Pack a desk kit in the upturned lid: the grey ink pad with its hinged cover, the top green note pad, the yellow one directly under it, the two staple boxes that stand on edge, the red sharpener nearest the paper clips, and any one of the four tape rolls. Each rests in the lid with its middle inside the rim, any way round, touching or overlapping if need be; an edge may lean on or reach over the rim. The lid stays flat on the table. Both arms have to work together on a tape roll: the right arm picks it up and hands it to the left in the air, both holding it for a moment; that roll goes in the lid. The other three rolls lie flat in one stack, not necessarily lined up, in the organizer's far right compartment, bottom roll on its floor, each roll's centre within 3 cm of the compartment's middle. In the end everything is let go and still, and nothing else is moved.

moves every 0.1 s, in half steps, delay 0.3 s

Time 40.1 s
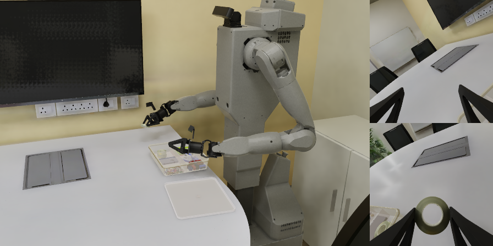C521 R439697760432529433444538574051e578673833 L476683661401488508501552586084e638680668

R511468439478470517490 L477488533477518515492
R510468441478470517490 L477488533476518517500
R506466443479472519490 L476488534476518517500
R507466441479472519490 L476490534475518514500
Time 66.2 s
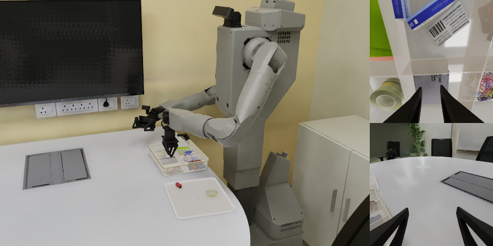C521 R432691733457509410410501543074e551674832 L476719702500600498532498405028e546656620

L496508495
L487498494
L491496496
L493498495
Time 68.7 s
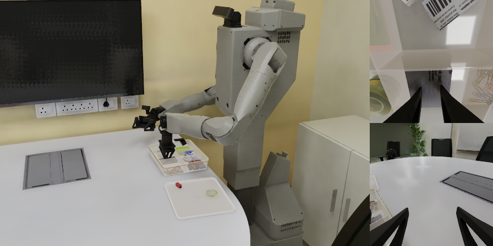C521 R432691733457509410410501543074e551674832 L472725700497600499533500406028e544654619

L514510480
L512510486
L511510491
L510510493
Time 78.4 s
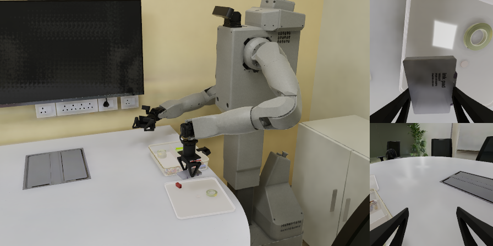C521 R432691733457509410410501543074e551674832 L502709628499600499549500413061e592620578

L531494422497494500490
L531494422498494499490
L530494420498494499490
L528500422497494500490
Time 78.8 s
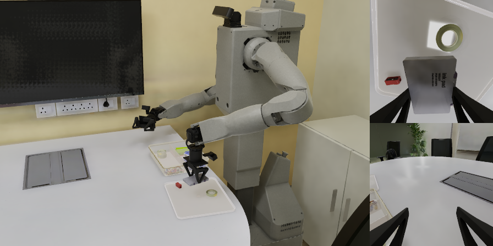C521 R432691733457509410410501543074e551674832 L508709615499600499551499414061e601614576

L529508425497494500490
L523528443
L516540460498496499490
L508530481
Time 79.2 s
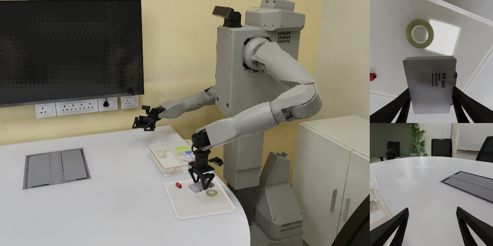C521 R432691733457509410410501543074e551674832 L514710601499600499554499416061e608609575

L501528498
L493526503
L491526499
L494514498
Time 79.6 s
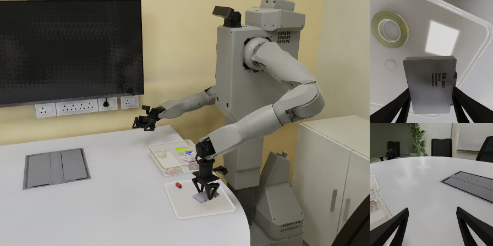C521 R432691733457509410410501543074e551674832 L518717594501600498556498417061e610609575

L496510499
L496510499
L497512498
L496512499
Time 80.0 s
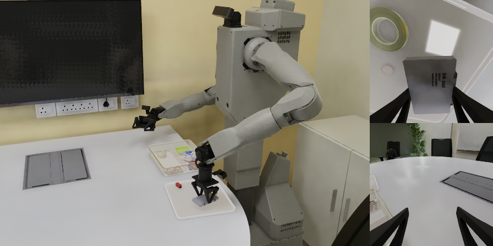C521 R432691733457509410410501543074e551674832 L517721594500600498556498417061e608611575

L496512499
L494512498
L494506498
L494500498499498502519
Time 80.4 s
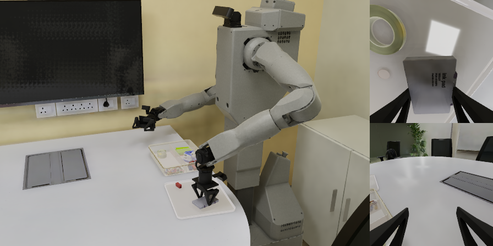C521 R432691733457509410410501543074e551674832 L517724594500600498556498417061e608612576

L494496498500498503519
L496496499499500502515
L497496498
L495494497
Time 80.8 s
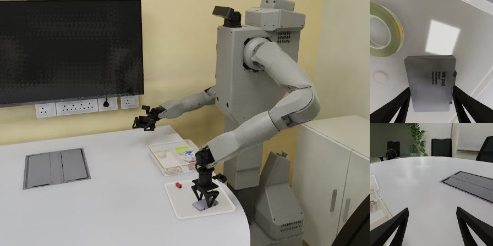C521 R432691733457509410410501543074e551674832 L517726594500600498556499417070e607613576

L496496499
hold
hold
hold
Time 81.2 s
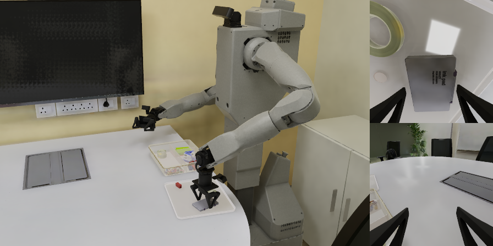C521 R432691733457509410410501543074e551674832 L517726594500600498556498417078e607613576

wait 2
L493468503503496500500
L487436505504490501500
L483440520508478503500
L487460522508466503500
L495484535512462501500
L503496544514464498500
L499494543513464499500
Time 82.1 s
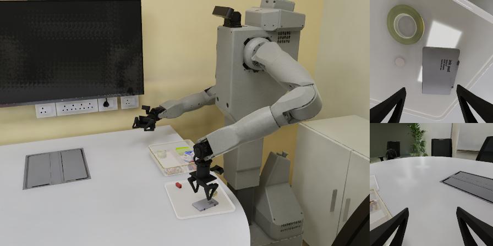C521 R432691733457509410410501543074e551674832 L514716596499600501566502425078e608610575

L498494540510462500500
L494492543512462501500
L496492544513462499500
L497494542513464499500
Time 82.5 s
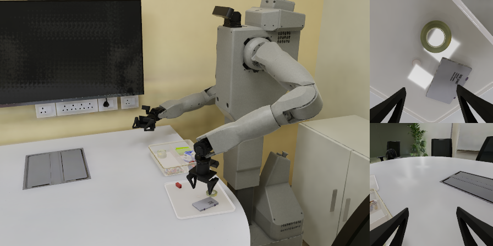C521 R432691733457509410410501543074e551674832 L514715604498600509584506446078e609610575

L497492542512464501500
L496494547512464501494
L498494548513462499494
L496494551514462500500
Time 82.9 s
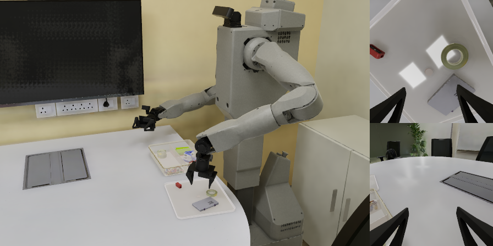C521 R432691733457509410410501543074e551674832 L513713612495599516595510472078e609611575

L496494554514464500500
L496494561514464500500e508518506
L497494567514464500500e507522507
L498500579514464500500
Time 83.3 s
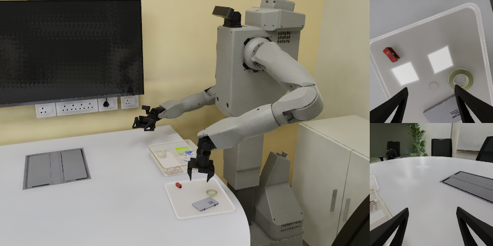C521 R432691733457509410410501543074e551674832 L511711621489597522599511500072e610611576

L506504588516468499500
L503504586516474499493
L497500581513478502493
L492500577512482504500
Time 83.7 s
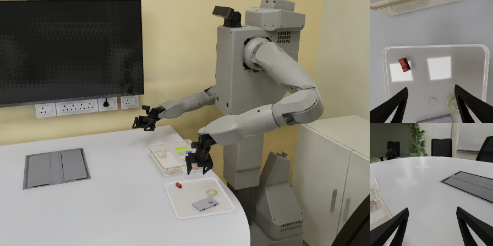C521 R432691733457509410410501543074e551674832 L509709633480594526596512527072e610615577

L495500583512484504500
L498502582512486501492
L497502581510488503492
L492502580512490504500
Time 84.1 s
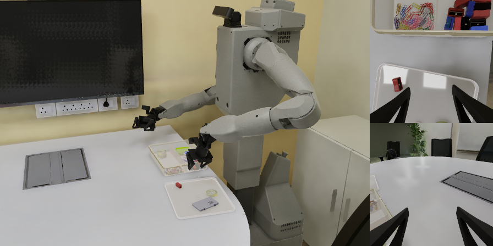C521 R432691733457509410410501543074e551674832 L508709648474592531590511543064e609620579

L495502583512490504500
L495502583510488503493e494560530
L497500584510488503493e494562533
L499504588513488502500
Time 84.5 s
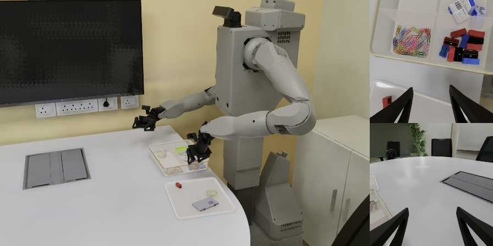C521 R432691733457509410410501543074e551674832 L506709662469589534585510552056e607628582

L502504587514490500500
L499504585512488501492
L494500581510488503492
L496498585512488504500
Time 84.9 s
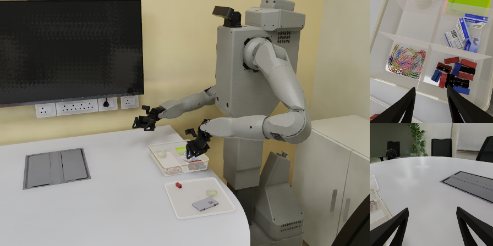C521 R432691733457509410410501543074e551674832 L504709676464586537580508560048e605639588

L497500586513488502500
L497500584513488502493e486554547
L495500580510490503493e484548543
L495498553508494503500
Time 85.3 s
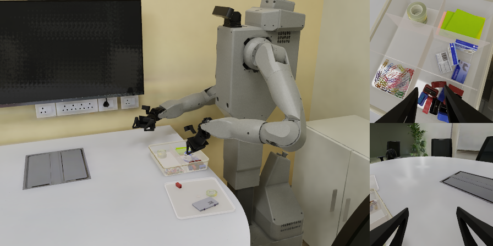C521 R432691733457509410410501543074e551674832 L502709691458582538574506567040e604651596

L492502539503494500500
L493510534500494497500
L499516536499494494500e475522524
L499508536502496497500e471514514
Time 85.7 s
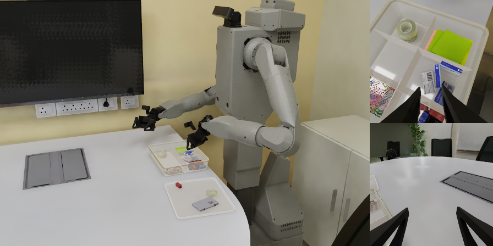C521 R432691733457509410410501543074e551674832 L502708704454579540569503572032e602659604

L496510519499498494500
L485512497493498495500
L491518496491498491500e465498497
L496514502493498493500e459492493
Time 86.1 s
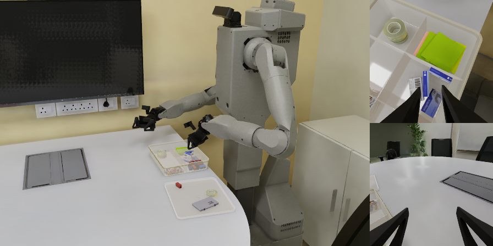C521 R432691733457509410410501543074e551674832 L503711711457581539567500574032e598663608

L493510500493500495500
L486508495492500497500
L494510498493500495500e453480484
L493502500e464484485
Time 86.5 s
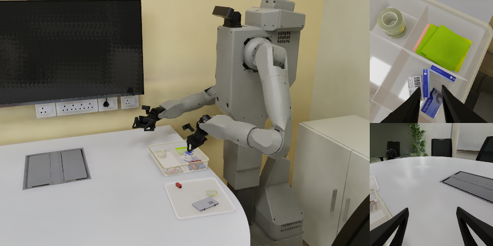C521 R432691733457509410410501543074e551674832 L503715710461585534566500575032e593663608

L482492494
L485494494
hold
hold
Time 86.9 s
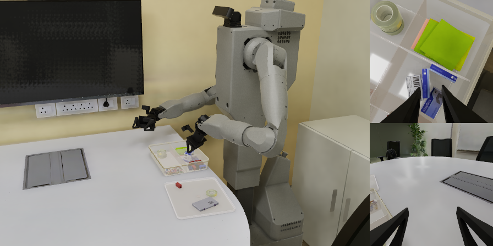C521 R432691733457509410410501543074e551674832 L502716710464588532567501574032e587661606

hold
hold
hold
L500512500496500492500
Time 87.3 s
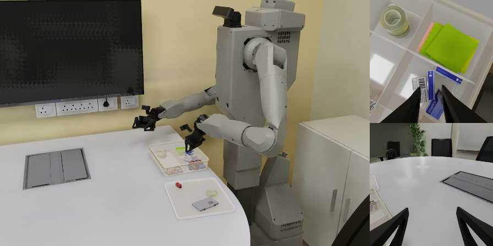C521 R432691733457509410410501543074e551674832 L501715709462587531566502575032e586660606

L498522499492500487500
L490516500494502488500
L478502497e443472487
L483504496e457472484
L497508498
L495510497
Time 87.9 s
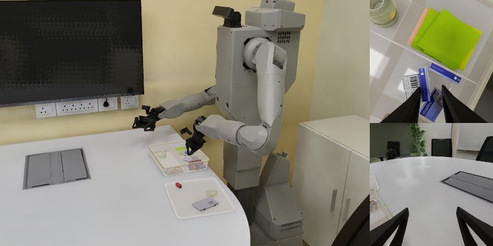C521 R432691733457509410410501543074e551674832 L502720710469591528566499575032e579658605

L500512500e473480490
L498512499e466476488
L494502498
L490498497
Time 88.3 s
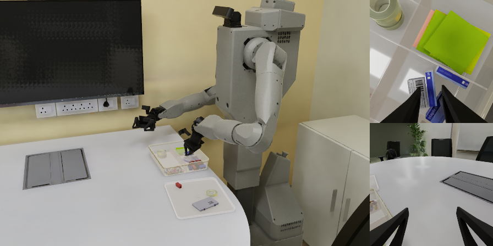C521 R432691733457509410410501543074e551674832 L501722710469591528566500575032e574655603

hold
L500498503
L502500501500500500468
L500500500500500500468
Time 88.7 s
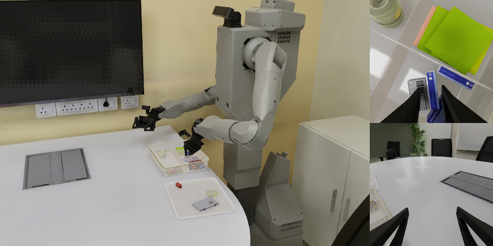C521 R432691733457509410410501543074e551674832 L501723709469591527567501575032e570652601

L500500500500500500483
L500500500500500500490
L500500500500500500490
L500500500500500500490
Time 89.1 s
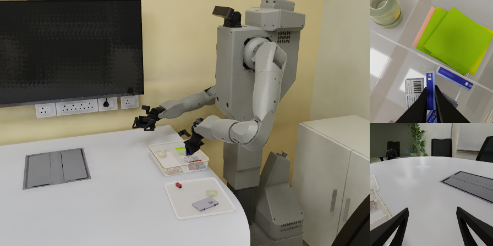C521 R432691733457509410410501543074e551674832 L501723709469591527567500575011e570652601

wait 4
L501484498
L499468494
L502448494
L500436490e479464475
L498430482e474450467
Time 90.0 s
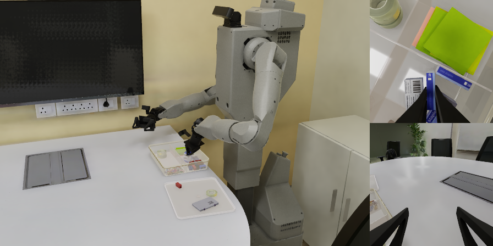C521 R432691733457509410410501543074e551674832 L501722710469591528567500575012e570652601

L491422471
L488446445498502503490
L493482424496504502490e520434448
L499504411e528432446
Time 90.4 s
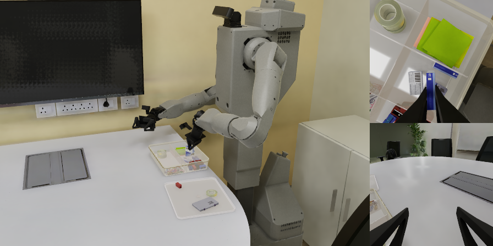C521 R432691733457509410410501543074e551674832 L503710709471591529567498574012e568646597

L492500408496502502490
L484492412
L489494411
L495500413497502500490
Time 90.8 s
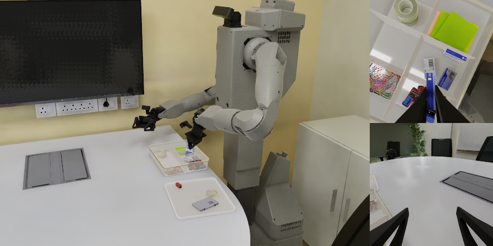C521 R432691733457509410410501543074e551674832 L503706697472591529569498572012e571635588

L496502412
L490498410e558468477
L492498411498500503490e563476481
L500504414497502500490
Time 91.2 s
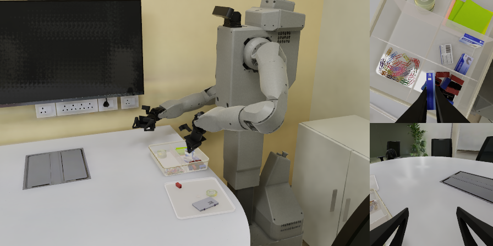C521 R432691733457509410410501543074e551674832 L502706682472591530571499570012e579625582

L513512416
L501504415498502499490
L491496413e549476490
L488496410496500502490e549482493
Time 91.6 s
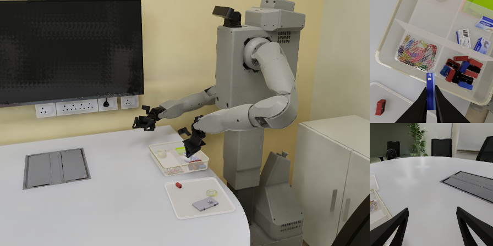C521 R432691733457509410410501543074e551674832 L501706667472591531573499569012e588619578

L501506415497500500490
L517520421500502497490
L506514419498502499490
L498528430
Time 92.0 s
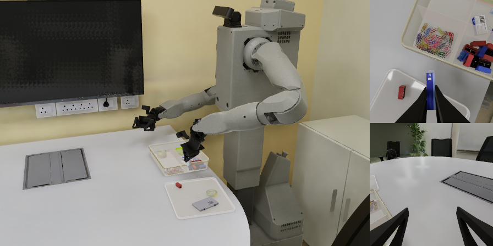C521 R432691733457509410410501543074e551674832 L498704652470590531574501567012e596614576

L495538448
L498530472e507516505
L503532492e503524507
L509540504
